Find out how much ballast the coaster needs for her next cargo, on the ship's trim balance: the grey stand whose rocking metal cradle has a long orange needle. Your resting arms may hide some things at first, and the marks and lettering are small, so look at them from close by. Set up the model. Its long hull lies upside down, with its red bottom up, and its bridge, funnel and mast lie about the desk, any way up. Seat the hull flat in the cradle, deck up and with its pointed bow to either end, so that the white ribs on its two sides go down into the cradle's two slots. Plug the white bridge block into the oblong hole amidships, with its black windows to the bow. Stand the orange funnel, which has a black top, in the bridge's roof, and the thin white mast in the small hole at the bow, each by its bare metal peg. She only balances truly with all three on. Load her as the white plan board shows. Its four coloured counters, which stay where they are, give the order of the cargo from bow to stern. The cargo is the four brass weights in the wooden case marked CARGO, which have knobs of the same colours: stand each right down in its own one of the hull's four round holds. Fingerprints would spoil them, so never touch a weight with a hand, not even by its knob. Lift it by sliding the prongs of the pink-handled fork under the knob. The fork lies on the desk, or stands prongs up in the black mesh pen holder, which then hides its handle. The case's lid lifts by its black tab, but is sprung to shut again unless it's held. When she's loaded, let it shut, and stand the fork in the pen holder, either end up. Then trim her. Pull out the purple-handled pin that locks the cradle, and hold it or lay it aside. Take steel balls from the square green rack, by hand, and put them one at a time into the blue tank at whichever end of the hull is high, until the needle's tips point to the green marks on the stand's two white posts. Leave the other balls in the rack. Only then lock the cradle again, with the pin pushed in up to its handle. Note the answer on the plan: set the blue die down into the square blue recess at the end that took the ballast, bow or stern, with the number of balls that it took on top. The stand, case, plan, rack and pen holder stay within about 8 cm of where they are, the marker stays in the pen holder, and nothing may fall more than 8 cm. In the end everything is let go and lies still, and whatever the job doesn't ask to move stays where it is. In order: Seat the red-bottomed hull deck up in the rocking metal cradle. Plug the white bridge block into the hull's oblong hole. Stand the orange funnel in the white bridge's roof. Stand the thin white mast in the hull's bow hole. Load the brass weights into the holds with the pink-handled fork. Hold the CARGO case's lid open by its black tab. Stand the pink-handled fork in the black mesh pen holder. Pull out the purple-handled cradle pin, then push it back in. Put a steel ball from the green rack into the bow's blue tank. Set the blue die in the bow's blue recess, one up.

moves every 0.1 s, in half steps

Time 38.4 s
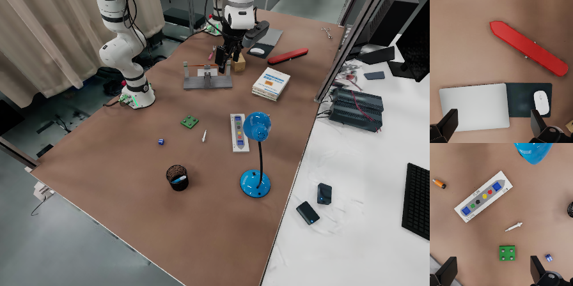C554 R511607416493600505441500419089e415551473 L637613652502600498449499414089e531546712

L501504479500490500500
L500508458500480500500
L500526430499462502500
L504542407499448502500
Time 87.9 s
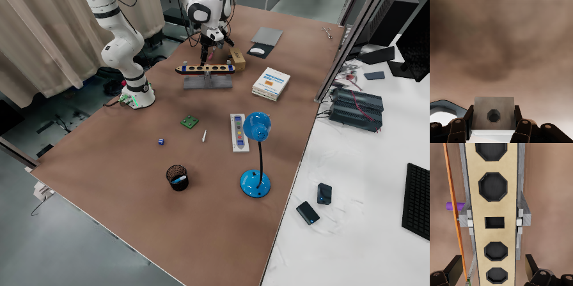C554 R478673532475597499505500400078e397545501 L533699643560572535448501586049e519553685

L503468514
L502480513
L500486512505500499490
L498488511507500500490
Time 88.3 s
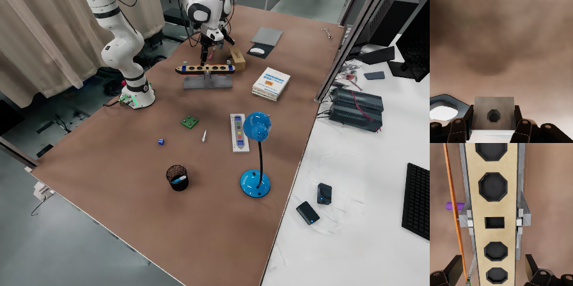C554 R478673532475597499505500400078e397545501 L534697644561572535449502586049e517552687

L498488508
L498488508
L498488508
L498488508
L498488508
L499488506
L500490500
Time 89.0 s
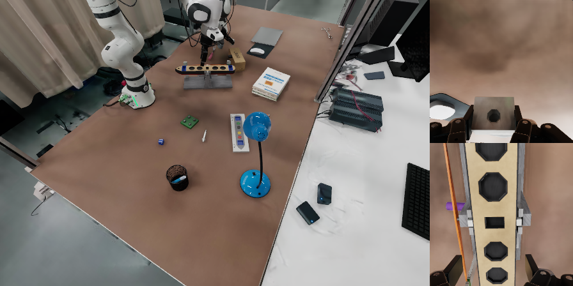C554 R478673532475597499505500400079e397545501 L533696645560571536449500586049e517551687

L501492498
L500496496
L499496497
L499498497
L499498497
L499498497
L499498497
L499498497
L500498496
L500498496
L500498496
hold
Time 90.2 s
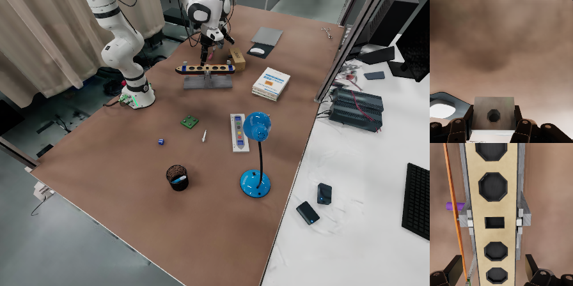C554 R478673532475597499505500400079e397545501 L533696645561570537449499586049e517551688

hold
R500488484499500497500 L496488488499500502490
R502476466 L492476479500500504490
R504454428500500496500 L483450458498502511490
R501436396500500493500 L477430437497504517490
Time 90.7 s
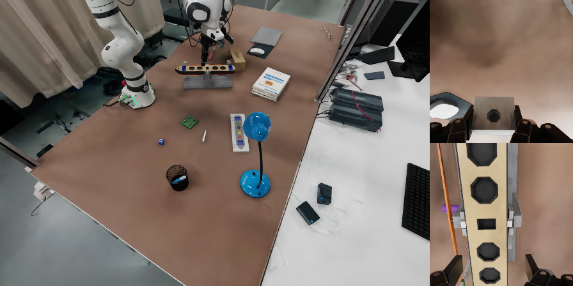C554 R480670527477597499505500400079e393545501 L531692642558573537449497586049e516550690

R499420362501500491500 L468408409494506526490
R492412342500500488500 L461392390494506534490
R489412331501500487500 L454390375491508543490
R485416326501500487500 L450394365491510550490
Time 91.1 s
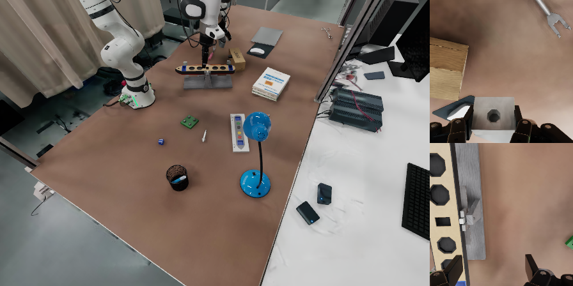C554 R482659504485599499504500400079e382545503 L524677626544584533453491588049e512547697

R486426324501500487500 L447408359490512557490
R487434322501498487500 L445420353488512563490
R487446327500498488500 L442436347488514567490
R488454332499498490500 L442446340486514571490
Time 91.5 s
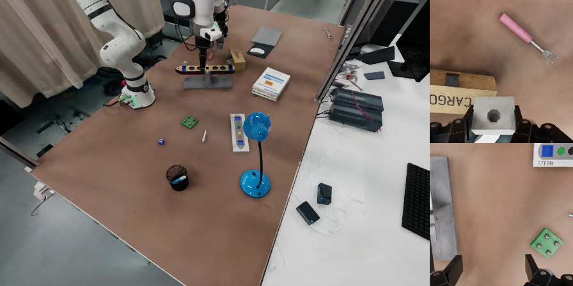C554 R482649478494600501503502400079e375546504 L515662605517596523464484592049e513547698

R492466349498498492500 L438464330484514574490
R498474363497496493500 L437478325483514576490
R503480385496496495500 L435492317481514579490
R508486400496496495500 L434502309478514580490
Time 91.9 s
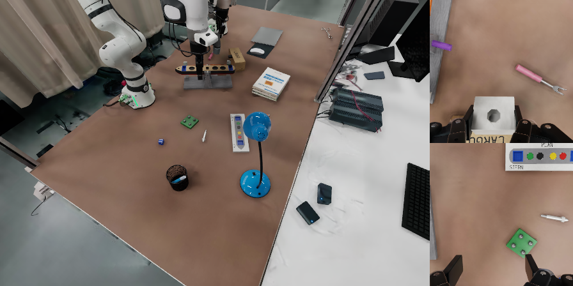C554 R481645461499600501503502400079e374546503 L506655586487598515477482596049e520551690

R511492423 L432516306476514579490
R512496437 L429526302476512576490
R509498457 L433538308475508569490
R510498468 L435548317478506564490
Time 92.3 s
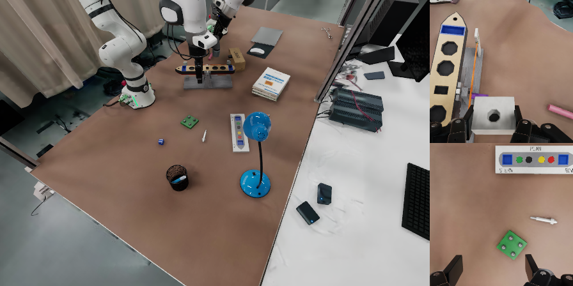C554 R481645453501600501504501400079e375545501 L495654559450587505493491599049e535565672

R509498477 L442558335483504553490
R508498479 L447564350486502543490
R507498481 L453566372489498533490
R507498481 L458566391493498524490
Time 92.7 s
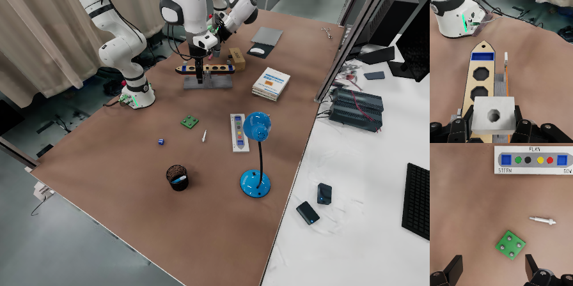C554 R481644452501600500504500400079e376545501 L488660541433575500498499600049e541582659

R508500484 L471570424498496515490
R504500489 L483574450500496507490
R501500494 L492570470
L498566480
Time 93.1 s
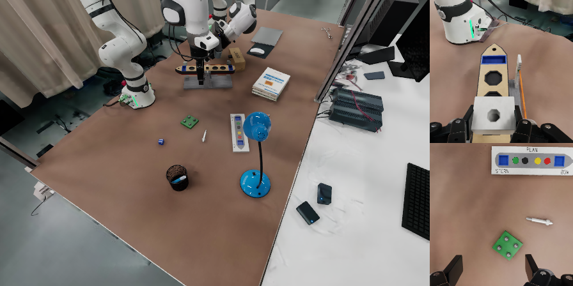C554 R482645450500600500505500400079e377545500 L485666535429570499498500600049e540592654

L500554484504496498490
L500544484502494497490
L499540486503494495490
L498536487503494495490
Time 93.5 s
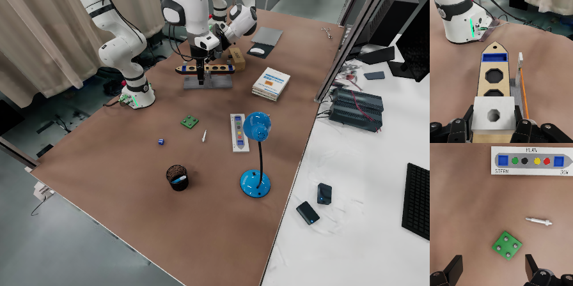C554 R482645450500600500505500400079e378545500 L486667534428569498498501600049e541593653

L498536487503496495490
L498536487503496495490
L498536487503496495490
L497538489503496495490
L497538489503496495490
L499536490503496495490
L502532489503494495490
L503530490504494493490
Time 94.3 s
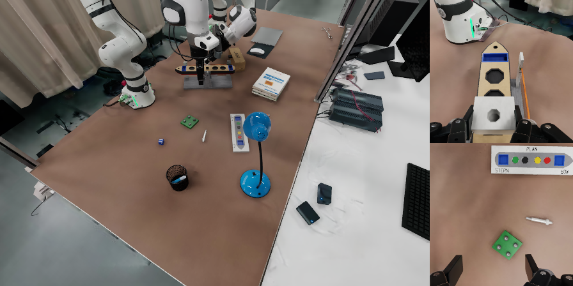C554 R482644450500600500505500400079e378545500 L485668534428569498498501600049e541594652

L503528490504496493490
L503528490504496493490
L502528492504496493490
L502528492504496493490
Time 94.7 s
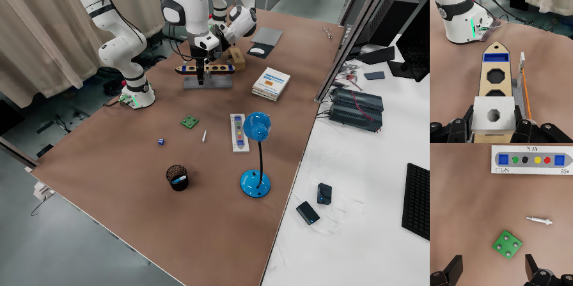C554 R482644450500600500505500400079e378545500 L485668533428569498498501600049e540595652

L503528495504496493490
L504528493504496493490
L503528495504496493490
L503528495504496493490
L503530495504496493490
L503530495504496493490
L503530495504496493490
L503528495504496493490
L503528495504496493490
L501524494503496495490
L500516493502494497490
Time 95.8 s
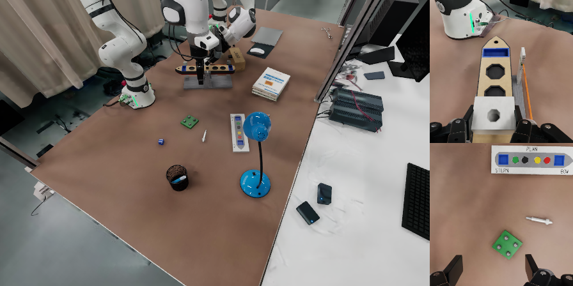C554 R482644450500600500505500400079e377545500 L485671533429571498498500600049e540595652

L501508494
L502502497
hold
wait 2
L504506500502498501490
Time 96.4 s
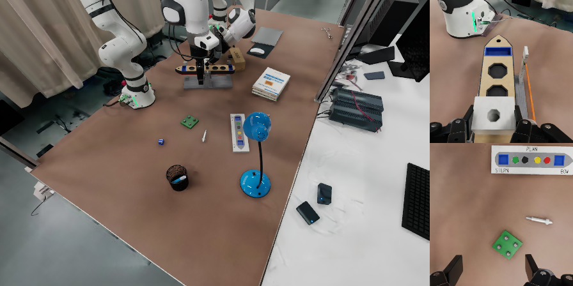C554 R482644450500600500505500400079e377545500 L485672533429571498497500600049e540596652

L504512500501500505490
L505516499500500507490
L505518499499500509490
L505512499499500506490
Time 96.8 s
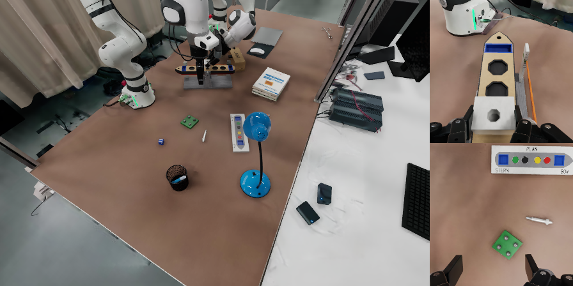C554 R482644450500600500505500400079e377545500 L486675533429570498496499600049e540597651

L503504499499500506490
L501496498497502505490
L500494500497502505490
L500492500497502505490
L500494500497502505490
L500494500497502505490
L497494501497502505490
L497494501497502505490
L497494501497502505490
L497494501497502505490
L497494501497502505490
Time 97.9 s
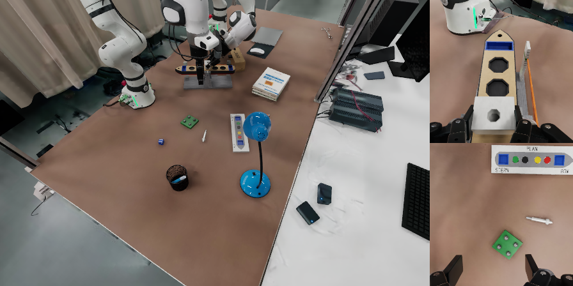C554 R482644450500600500505500400079e377545500 L486675532428570498495499600049e541598651

L497494501497502505490
L497494501
L499496502
hold
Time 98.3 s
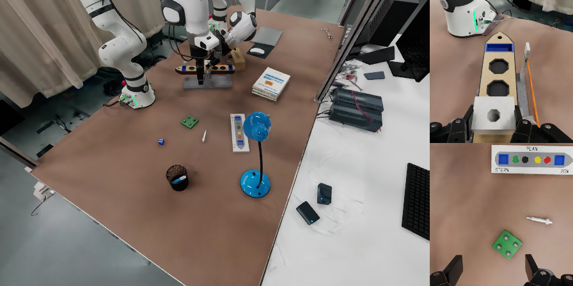C554 R482644450500600500505500400079e377545500 L486675532427569497496500600049e541598651

hold
hold
L496498502
L496498502
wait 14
L502508501
L502516501
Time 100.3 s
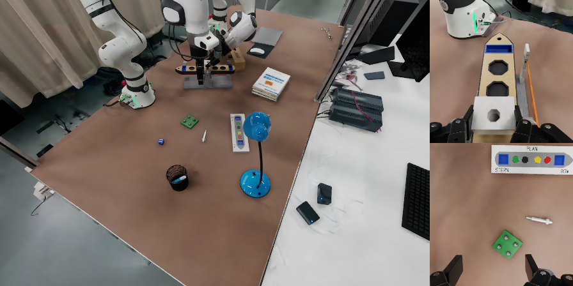C554 R482644450500600500505500400079e377545500 L486675532427568497496500600049e541598651

L502524501
L503530499
L504526498
L503520495
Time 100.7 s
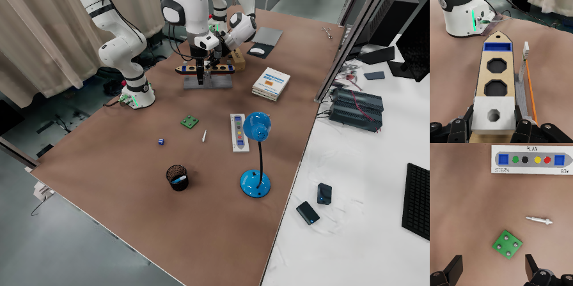C554 R482644450500600500505500400079e377545500 L486676533426568498496499600049e541599651

L503518495
L502518497
L502516497
L502516497
L502516497
L502516497
L502516497
L502516497
L501512498
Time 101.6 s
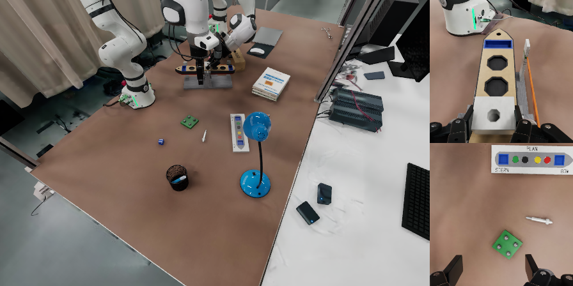C554 R482644450500600500505500400079e377545500 L486678533426568497496499600049e542599651

L501506498
hold
hold
L501502498499500497515
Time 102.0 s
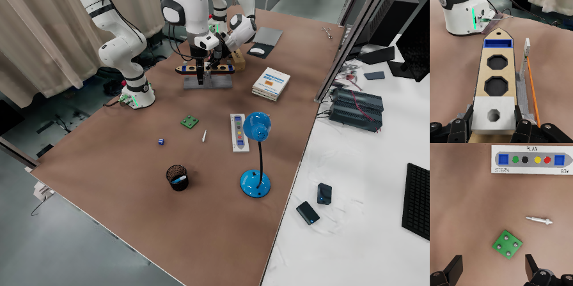C554 R482644450500600500505500400079e377545500 L486678533426568497496500600049e542600651

L501502498499500497515
L501502498499500497515
L501502498499500497508
hold
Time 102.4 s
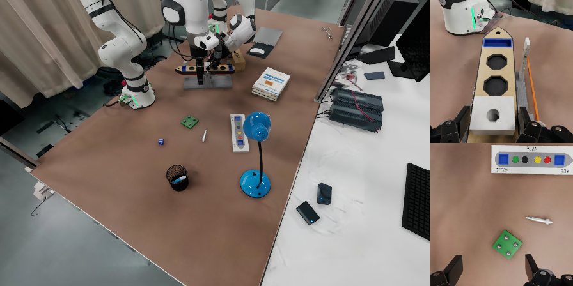C554 R482644450500600500505500400079e377545500 L486679533426568498496499600064e541600651

L502498497
L502498497
L504498498
L504498498
L504498498
L504498498
L503498499
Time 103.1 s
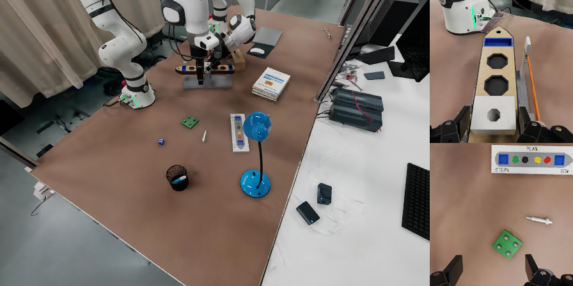C554 R482644450500600500505500400079e377545500 L486679533427568497496500600064e541600651

L501496498
L501496498
L501496498
L501496498
L501496498
L501496498
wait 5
R522500499501500498466 L512488503
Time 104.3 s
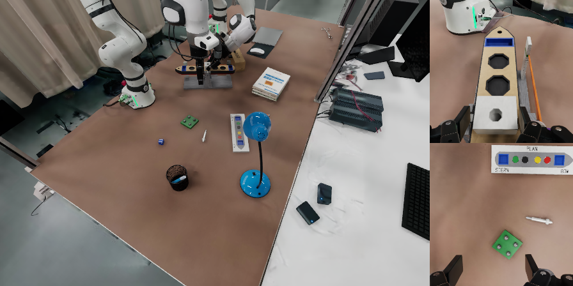C554 R482644450500600500505500400077e378545500 L486679532427568497496500600064e541600651

R540502499503498495466 L523478504
R579506496505494487469 L539464505
R614512496509490482479 L552452510
R652526495514482473488 L555450514
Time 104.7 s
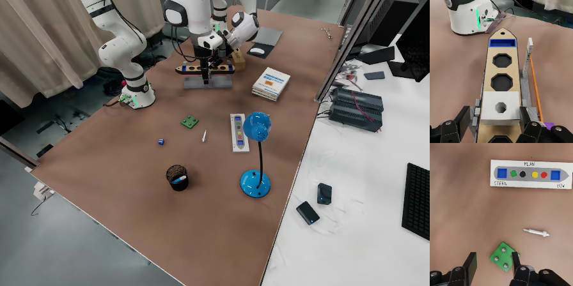C554 R490644449507600500508499400046e381544498 L491674531427569496495501600064e542599651

R675540492517478468500 L551454516
R685560491517476464500 L537464515
R685574487518474462500 L524474514
R680590486515476463500 L511484513
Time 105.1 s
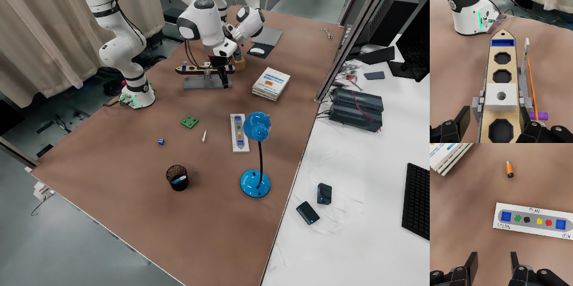C554 R514651448527596508519502402044e395545489 L497669531428569495495502600064e544597653

R675600488513476463500 L504492512
R669612489511480467500 L502494513
R665620493507482469500 L502496513
R656626495506484474500 L502496513
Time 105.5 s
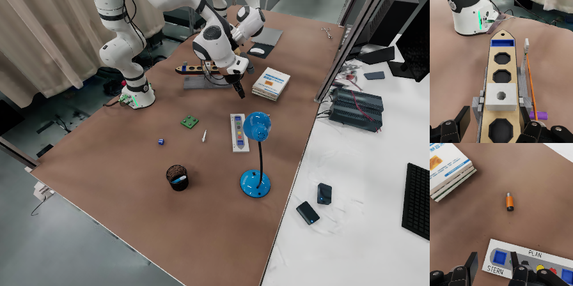C554 R535666447542590515529502404044e414550478 L497669532428569496495502600064e544597653

R649628500504486477500 L502496513
R634620501504488481500 L503496511
R624614499503492483500 L502496513
R606598498503494488500 L503496511
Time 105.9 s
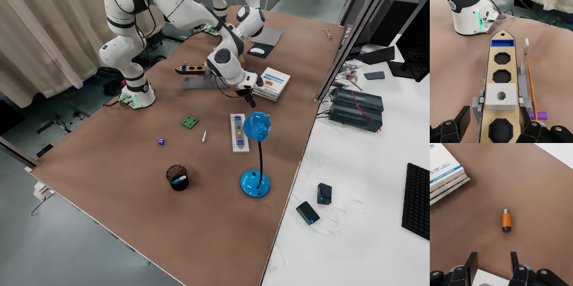C554 R549681448548586517534500406044e429559471 L497669532428569496495502600064e544597653

R593586500504496489500 L503496511
R577568499503496490500 L503496511
R566556499502496492500 L503496511
R551542500503498495500 L503496511
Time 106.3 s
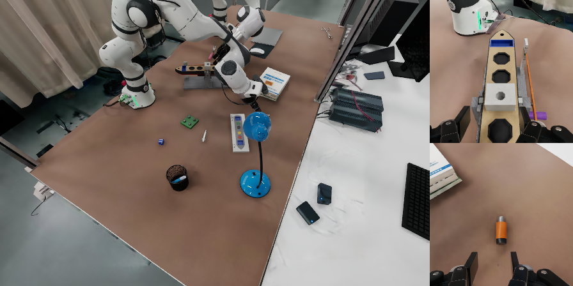C554 R558692448550584519535500406044e438569465 L497669532428569496496501600064e544597653

R543532502 L502496508
R534522502 L501496505
R527516502 L500496504
R521512503 L498496503
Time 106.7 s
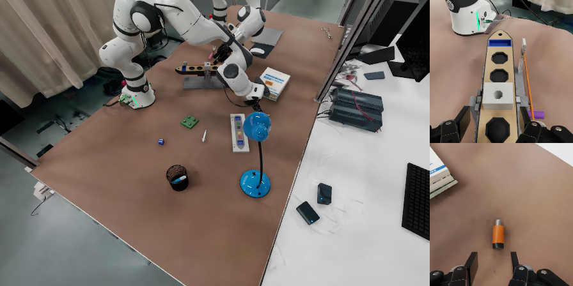C554 R561694447551584519535500406044e441571464 L497669533427569497496500600064e544597653

R519512504 L498496503
R518512506 L498496503
R518512506 L498496503
R516512505 L498496503
R516512505 L496496502
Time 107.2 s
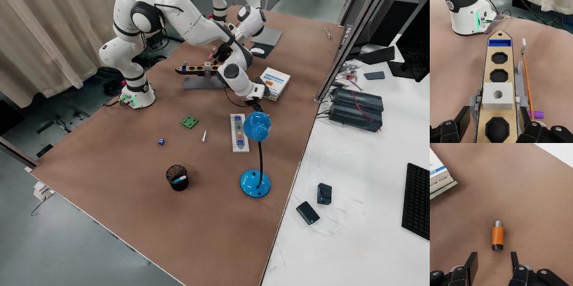C554 R562694447551584520535500406044e441572464 L497669533427569497496500600064e544597653

R513512505 L496498502
R511510504
R511508504
R511508504
R511508504
R511508504
R510508503
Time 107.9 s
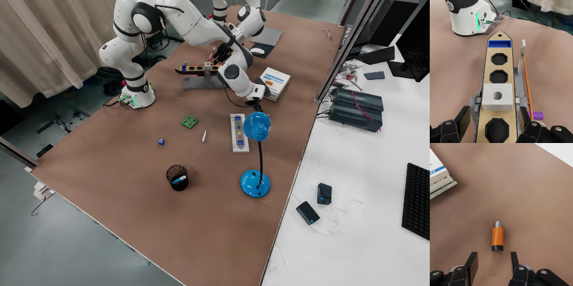C554 R562695447551584520535500406044e441572464 L497668533427569497496500600064e544597653

R510508503
R510506503
R507506504
R507504504
R507504504
R507504504
R507504504
R507504504
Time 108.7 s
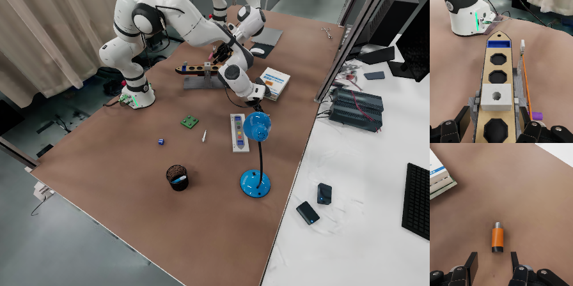C554 R563695448551583520536501407044e442573464 L497668533427568498496500600064e544597653

R505504503
R504504500
hold
hold
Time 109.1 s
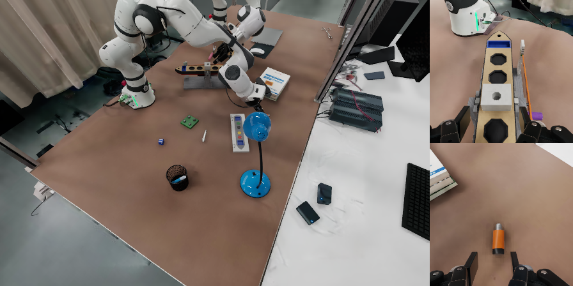C554 R563696448552583520536501407044e442573464 L497668533427568498496500600064e544597653

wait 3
R506514501
R516530505
R525546508
R534558509498502499500
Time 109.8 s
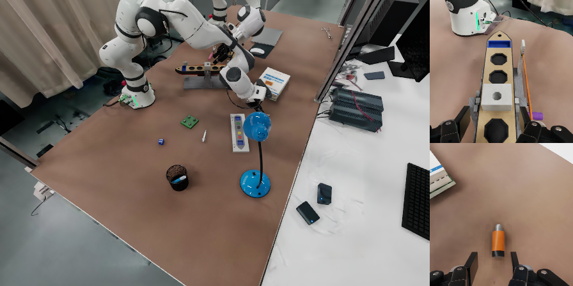C554 R565699449552583520536501407044e444576463 L497668533427568497496500600064e544597653

R535556507
R534550506
R530540504
R528532503
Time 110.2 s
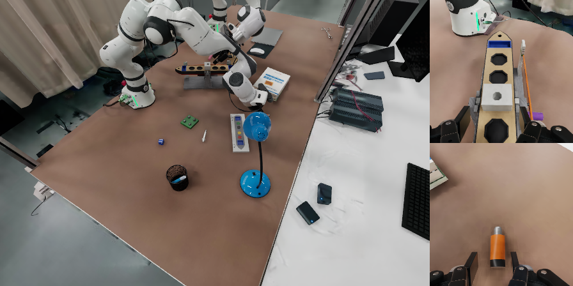C554 R569707451552583519535500406044e449582463 L497668533427568497496500600064e544597653

R525526501
R522522502
R516514500
R511508497
